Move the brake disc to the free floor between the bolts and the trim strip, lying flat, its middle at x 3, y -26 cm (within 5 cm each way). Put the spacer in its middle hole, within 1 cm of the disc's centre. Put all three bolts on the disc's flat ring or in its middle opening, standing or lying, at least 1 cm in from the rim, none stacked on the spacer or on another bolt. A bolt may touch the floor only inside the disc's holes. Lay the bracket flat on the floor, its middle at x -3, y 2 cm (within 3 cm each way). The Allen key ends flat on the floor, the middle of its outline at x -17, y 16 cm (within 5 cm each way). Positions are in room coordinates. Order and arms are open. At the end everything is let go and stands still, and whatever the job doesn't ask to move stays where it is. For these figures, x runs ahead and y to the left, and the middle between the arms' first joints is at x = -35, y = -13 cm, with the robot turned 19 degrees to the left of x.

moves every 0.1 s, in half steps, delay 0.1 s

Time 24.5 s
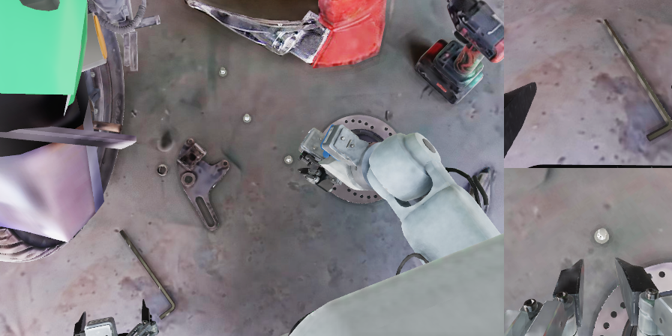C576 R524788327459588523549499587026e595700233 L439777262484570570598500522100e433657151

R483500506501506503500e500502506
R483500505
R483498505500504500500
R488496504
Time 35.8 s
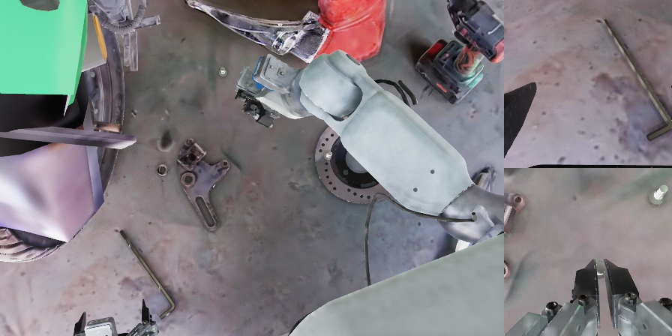C576 R496788354455587518536499593007e585703273 L439777262484570570598500522100e433657151

hold
hold
hold
hold
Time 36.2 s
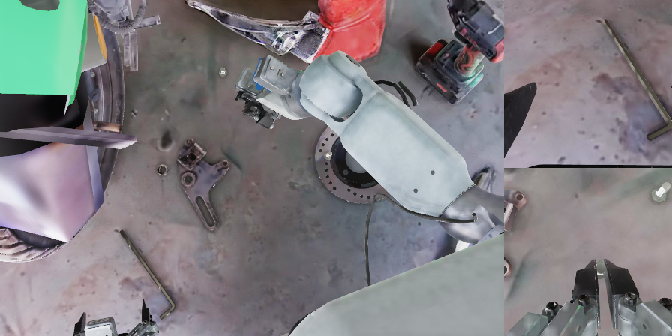C576 R496788354455588518535499594007e586703273 L439777262484570570598500522100e433657151

hold
R529500498500504500493
R560500494500508500493
R568502495500508500493
R565498498499508502493
R565496498499508502493
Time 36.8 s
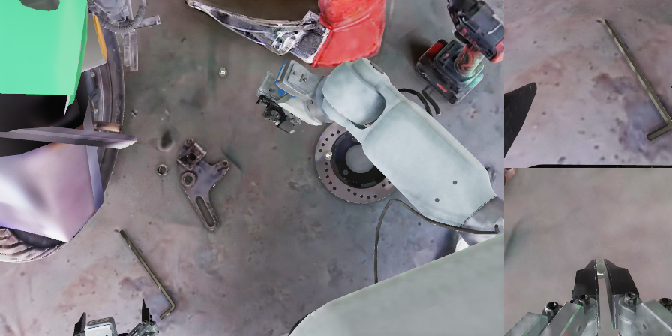C576 R507789352456588519539500592007e593703268 L439777262484570570598500522100e433657151

R569498498500508500493
R565498496502508501493
R566496494501508503493
R567498497500508500493
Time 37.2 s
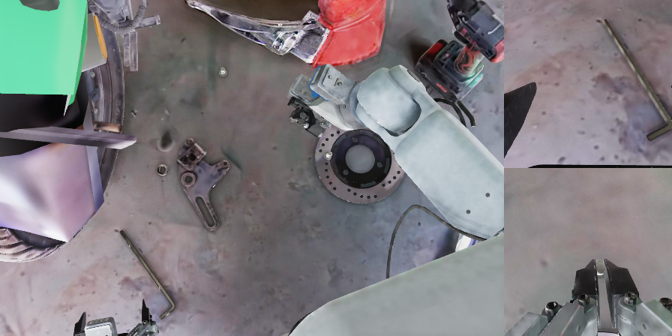C576 R520789351457588521544500590007e601701262 L439777262484570570598500522100e433657151

R569498498500508500493
R567496497501508503493
R568500495500508500493
R559504496500508500493
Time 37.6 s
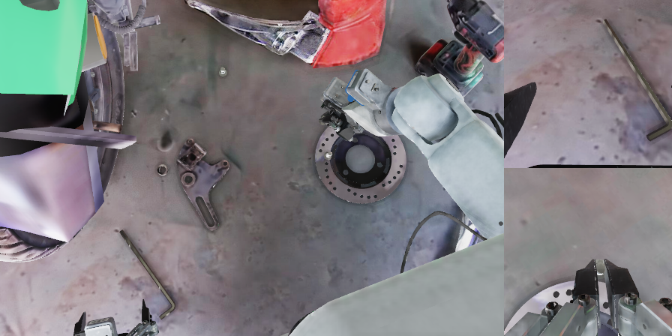C576 R535789349458588524549500587007e608699257 L439777262484570570598500522100e433657151

R547506500502506501493e506498472
R540508500e500500477
R522506499499504502493
R511514500
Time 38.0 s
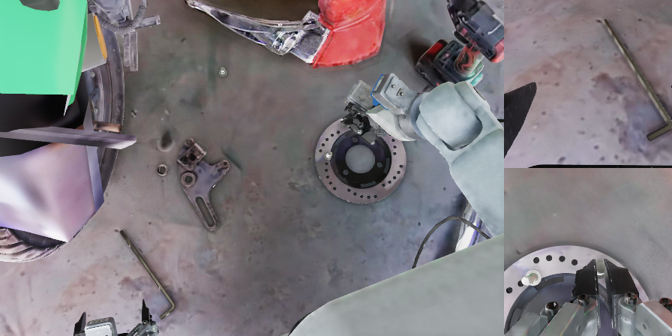C576 R544790349459588525552499586007e610698252 L439777262484570570598500522100e433657151

R504520500
R504522500
R504518501
R501514503
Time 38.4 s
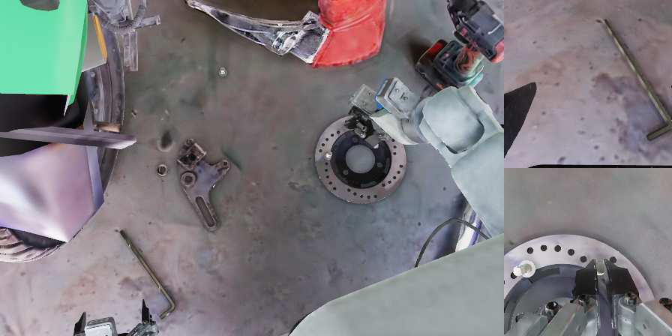C576 R546793348459588525552500585007e610698252 L439777262484570570598500522100e433657151

R499510504e485506494
R499510504e482508496
R498510506
R500508506
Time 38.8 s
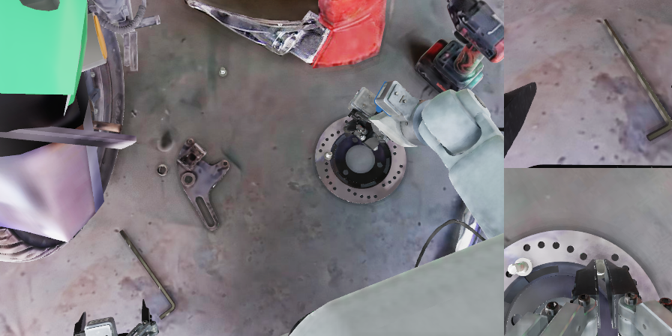C576 R546796348459588525552500585007e608699251 L439777262484570570598500522100e433657151

R498504506
R499500504500502500515
R499500504500502500515
R499500504502502501512
